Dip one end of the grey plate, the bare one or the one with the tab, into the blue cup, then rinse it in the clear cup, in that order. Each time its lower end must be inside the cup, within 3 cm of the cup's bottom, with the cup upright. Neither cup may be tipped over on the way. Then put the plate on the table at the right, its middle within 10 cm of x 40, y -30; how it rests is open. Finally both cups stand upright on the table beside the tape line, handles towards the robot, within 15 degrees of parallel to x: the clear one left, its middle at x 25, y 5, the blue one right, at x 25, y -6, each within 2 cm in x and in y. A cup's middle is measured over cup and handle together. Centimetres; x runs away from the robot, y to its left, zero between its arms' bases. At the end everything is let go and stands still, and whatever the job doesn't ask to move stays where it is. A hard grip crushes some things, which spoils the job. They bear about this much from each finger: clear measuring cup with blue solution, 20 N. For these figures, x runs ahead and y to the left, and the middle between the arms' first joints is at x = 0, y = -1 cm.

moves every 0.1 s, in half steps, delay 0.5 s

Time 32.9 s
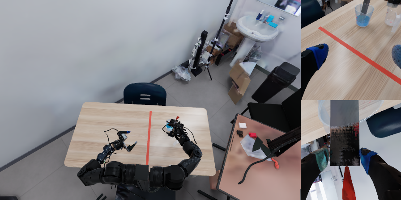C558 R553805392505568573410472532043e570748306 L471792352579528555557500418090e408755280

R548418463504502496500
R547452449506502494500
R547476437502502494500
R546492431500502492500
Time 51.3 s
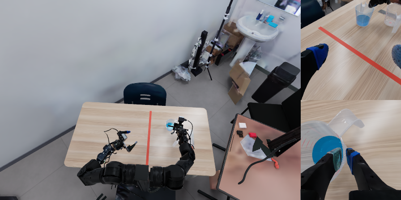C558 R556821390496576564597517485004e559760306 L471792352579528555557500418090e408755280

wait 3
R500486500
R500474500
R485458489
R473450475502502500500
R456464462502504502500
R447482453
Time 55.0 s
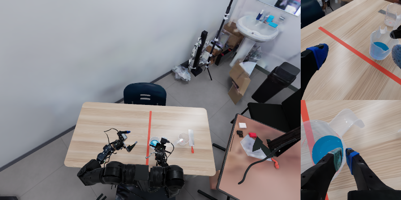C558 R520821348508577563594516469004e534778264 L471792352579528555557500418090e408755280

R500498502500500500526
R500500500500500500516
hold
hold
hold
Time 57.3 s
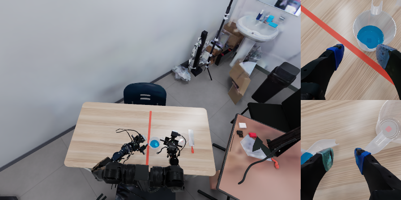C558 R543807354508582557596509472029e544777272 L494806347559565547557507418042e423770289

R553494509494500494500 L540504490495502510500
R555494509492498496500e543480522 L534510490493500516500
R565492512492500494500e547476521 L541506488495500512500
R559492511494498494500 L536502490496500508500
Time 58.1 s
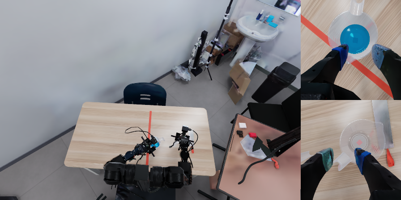C558 R564805359511586550596502474029e555773280 L508810343545580541556511418034e439775296

Re514492499 L522502493496500506500
Re516490499 L520502493496500506500
L518502495498500508500e517492523
L518502493498500506500e515490525
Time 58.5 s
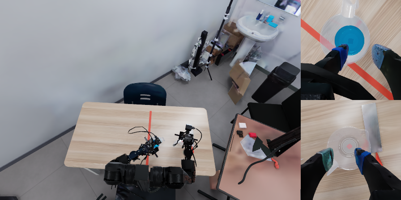C558 R568804360512587549597501475029e559771282 L511812341539584539555513417034e445776298

L516502497498502506500
L510500499
L506498500
hold
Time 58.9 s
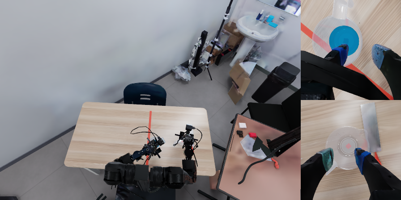C558 R569804360512587548597500475029e560770282 L514812339534587537555513418034e449776300

hold
hold
L502514502
L502528504
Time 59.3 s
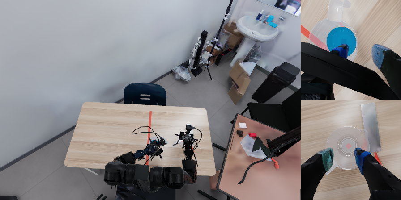C558 R569804360512587548597500475029e560770282 L516813339532588536554514417034e451775303

L500530502500498502500
L502518498
L504516498
L502516500e495496510
L500518500e493496510
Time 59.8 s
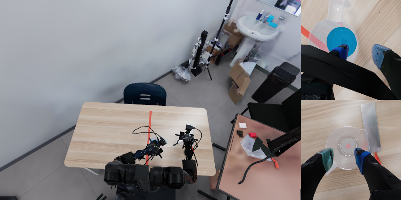C558 R569804360512587548597500475029e560770282 L516815340531588537555515418034e451775303

L498514504
L494516508
L496516504
L496512502
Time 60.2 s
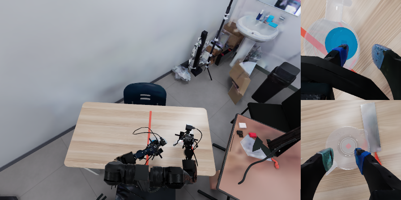C558 R569804360512587548597500475029e560770282 L517819340531588536555514418034e452775303

L498506500500500500494
L500502500500500500494
L500502500500502500488
L500502498500502500488
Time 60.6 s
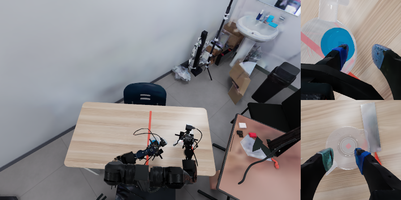C558 R569804360512587548597500475029e560770282 L516821341531588536555515418034e452775304

L500500498500500500488
L498500500500500500489
L500500500500500500491
L498502500500500500494
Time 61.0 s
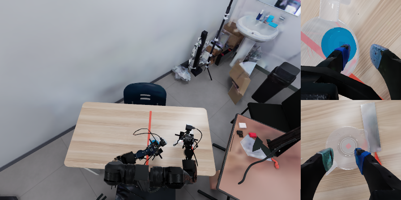C558 R569804360512587548597500475029e560770282 L516822341531588537555515418025e452775304

hold
hold
hold
hold
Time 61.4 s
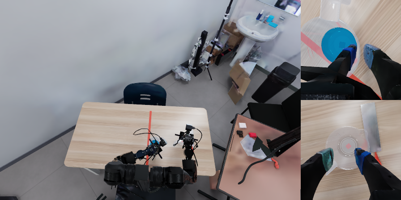C558 R569804360512587548597500475029e560770282 L516822341531588537555515418007e452775304

L500500500500500500506
hold
hold
hold
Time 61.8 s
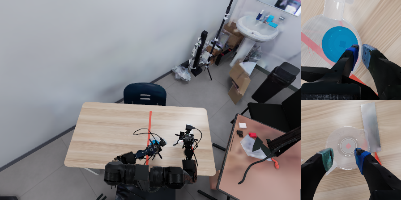C558 R569804360512587548597500475029e560770282 L516822341531588537555515418005e451775304

L500484500
L500470500
L478460495502510498500
L456454494504520498500
L456472502504510500500
L448490505504510500500
L442494493502520498500
L425496490502522500500
L444500495502512502500
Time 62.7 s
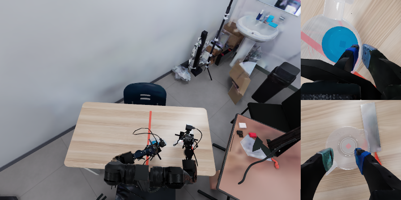C558 R569804360512587548597500475029e560770282 L512816337534588532548513413005e446774304

L448500493502512500500
L443496487502520498500
L423500486502522502500
L444500495502512502500
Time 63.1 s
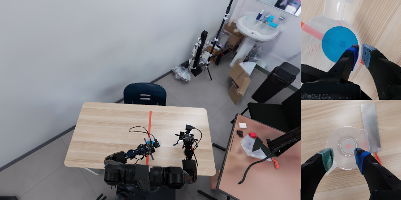C558 R569804360512587548597500475029e560770282 L501815336538588528536514408005e434771303

L446498493502512500500
L443496487502520498500
L423500484502520502500
L444500495502510502500
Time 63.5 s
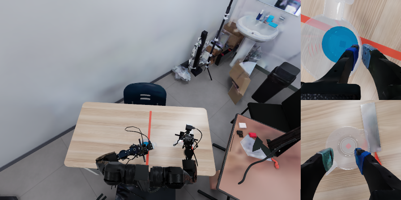C558 R569804360512587548597500475029e560770282 L490816333542588523523514404005e423765299

L447498491502512502500
L443496487502520498500
L423498484502522502500
L444500495502512504500
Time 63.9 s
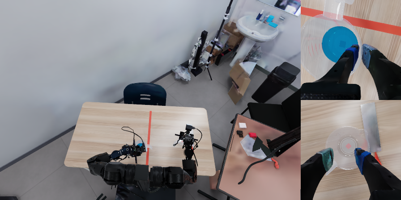C558 R569804360512587548597500475029e560770282 L478816330545588517511514402005e413757296

L444500495502512504500
L441498489502520498500
L425500484500524502500
L417502491502524506500
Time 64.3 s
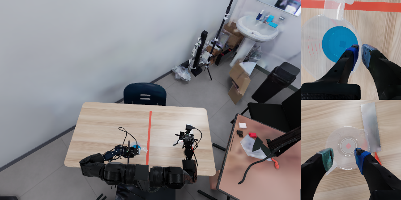C558 R569804360512587548597500475029e560770282 L468816327548587511498514401005e406749292

L421500492502528502500
L434500498502522502500
L436498507502526502500
L441496511502534500500
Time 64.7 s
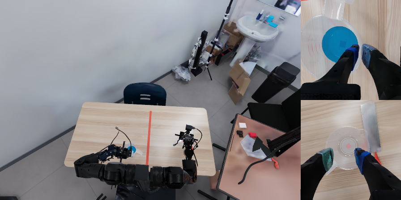C558 R569804360512587548597500475029e560770282 L456816325549587506484515402005e402741289

L447498527504538502500
L462496536504538500500
L495494548504538496500
L511494557506538496500
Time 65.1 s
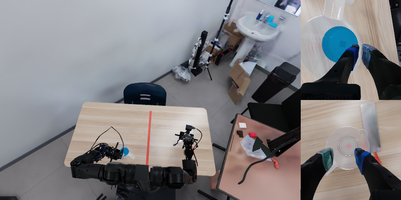C558 R569804360512587548597500475029e560770282 L443816322549587495464514408005e401736289

L536492566506540494500
L550492567504542496500
L568492566506540496500
L577492562506536494500
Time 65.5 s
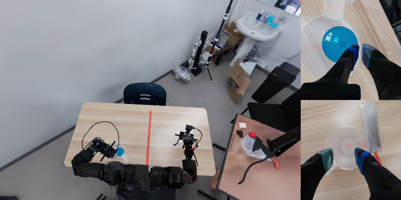C558 R569804360512587548597500475029e560770282 L432817326543588481440512421005e403738293

L569492548504528494500
L570492540504524496500
L574492536502526498500
L580492532502526496500
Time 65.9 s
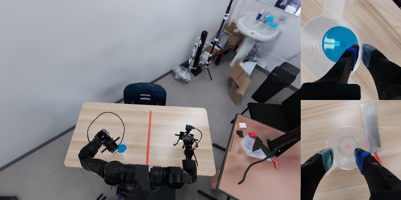C558 R569804360512587548597500475029e560770282 L438817336537588470422512439005e409744304

L586492527504524496500e560514543
L587494521502524496500
L591494517500524496500
L565492512502516496500
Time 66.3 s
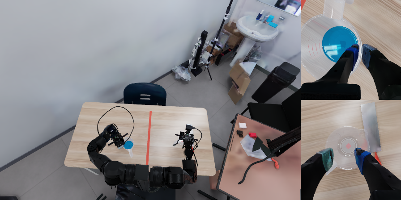C558 R569804360512587548597500475029e560770282 L450817344532588464412513454005e418747315

L562494507502514496500
L568498502502514498500
L586496499502518498500
L566494500502514496500
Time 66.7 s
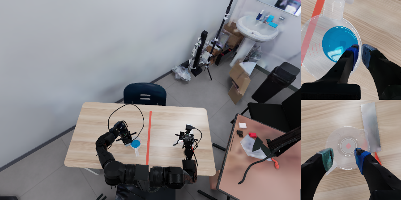C558 R569804360512587548597500475029e560770282 L465817348527588460407513467005e428749322

L562492497502512498500
L568494490500510500500
L581492486500514496500
L563490489500512496500
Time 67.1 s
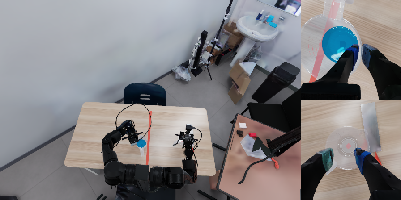C558 R569804360512587548597500475029e560770282 L477817348524588458404514476005e437750326

L550496491502508498500
L546500491502506500500
L545502489500506498500
L541500488500506498500
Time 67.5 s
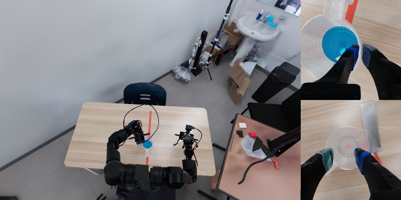C558 R569804360512587548597500475029e560770282 L488817346521588457403514483005e445751328

L528500492
L516506497
L508512500
L508514498
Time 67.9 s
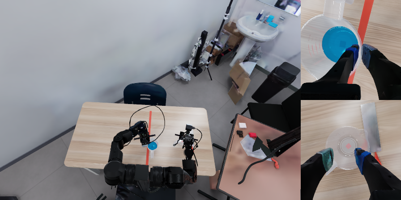C558 R569804360512587548597500475029e560770282 L496817345519588457402514486005e452751329

L512512495
L512512497
L510512497
L510508497
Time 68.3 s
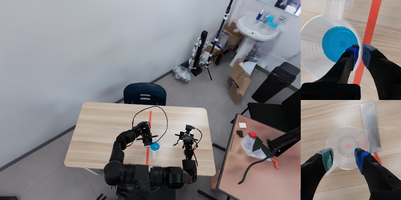C558 R569804360512587548597500475029e560770282 L498819345518588457402514487005e455752329

L510502497
L510500495
L508500496
L508500496
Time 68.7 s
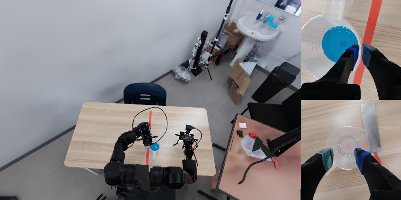C558 R569804360512587548597500475029e560770282 L499821345518588457402514487005e457753328

L508500498
L506500498
L504500498
hold
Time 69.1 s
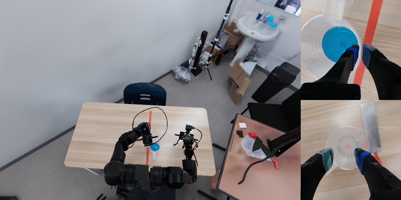C558 R569804360512587548597500475029e560770282 L499822345519588456402514487005e458753328

hold
R518512495490500509500 L500500500500500498526
R534526492483502517500 L500500500500502498526
R549528489479506519500 L496490502500500500516
R549526489481506521500 L494476504
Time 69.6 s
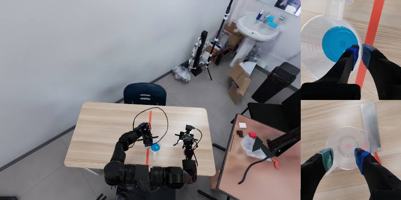C558 R569804360512587548597500475029e561770282 L500822344519588456402515488005e459753328

R549524485481504521500e529470526 L484456509500498496500
R549524481479504521500e530466528 L473442518500494492500
R535512486486504509500 L459460526497484484500
R514502495 L451484529497478476500
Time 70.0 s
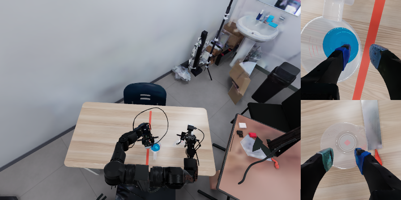C558 R573809358504592539596507475029e562768285 L500822343519588456402515488029e457753328

L449502519495470476500
L452508507493466480500
L460506498493466482540
Re512490497 L462506496495464484540
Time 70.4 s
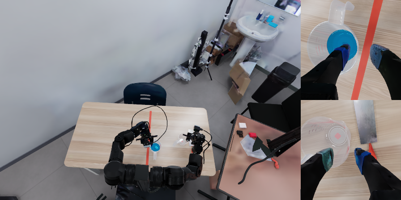C558 R581814355493596528594516470029e566764290 L497813345526585455404522485029e449752328

Re514488495 L464504492493462486540
R508498500 L463504490491462488528
R504498502 L465502488491462488516
L467500488491462490506
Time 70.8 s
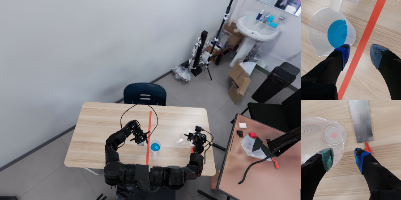C558 R581813355493596528594516470029e567763290 L489814347548578460413535465043e437754323

L467496486490462493500e449496453
L471492486490462495500e450484459
L469490486488464499500
Re512488495 L469488484486466499500
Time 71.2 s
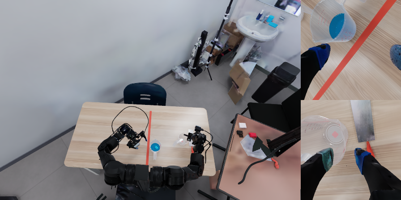C558 R580813355492596527594516471029e568762290 L484814345565571472430541442089e426757315

Re514488495 L471484486486464501500
R506498498 L473482487486464503500
L475478487484466503500
L473476489482466503500
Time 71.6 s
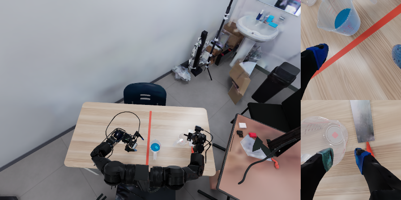C558 R581813355492596527594516471029e568762290 L480812343575565487451541423090e417756306

L475472491482468503500
L476468493482468503500
L478466493482466503500e473452483
L478468495482466503500e475446485
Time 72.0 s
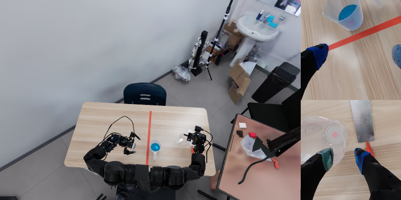C558 R581813355492596527594516471029e570761289 L476808341577564499472532409090e410752300

L474468497484472507500
Re510490497 L478468503488476505500
Re510490497 L484474501490480503500
R504500498 L490484505496488502500
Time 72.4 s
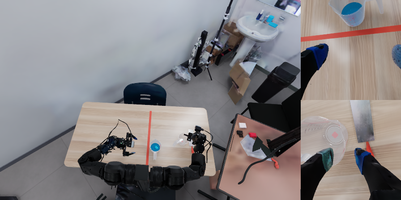C558 R581813355492596527594516471029e570760289 L473802338576565509496518402090e405746295

L492486504498492502500
L492484504496488502500
L490480505496486502500
L490480505496488502500
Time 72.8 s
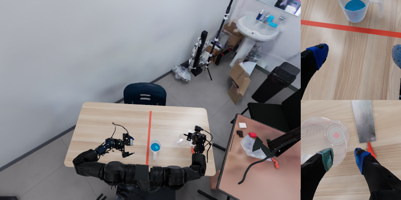C558 R580813355492596527594517471029e571760289 L469797336572568513513506401090e402739292

L490482505494488502500
L492486506498490502500
L494490506
L496494504
